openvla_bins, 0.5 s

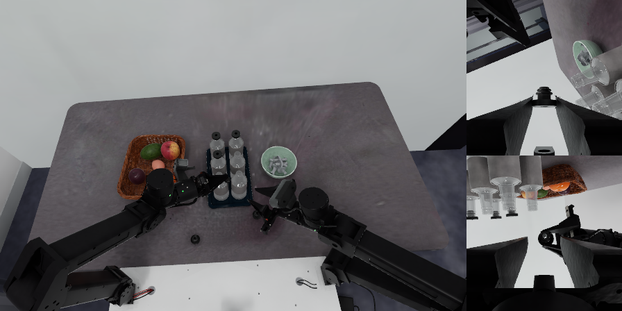R 62 114 762, -80 -24 55, -54 68 -49, 39. L -30 67 782, 89 -27 36, -29 26 92, 28. Camera 920, -1 -51 -86

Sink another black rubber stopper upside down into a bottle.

164 138 126 96 185 114 117 136 120 134 174 101 177 0
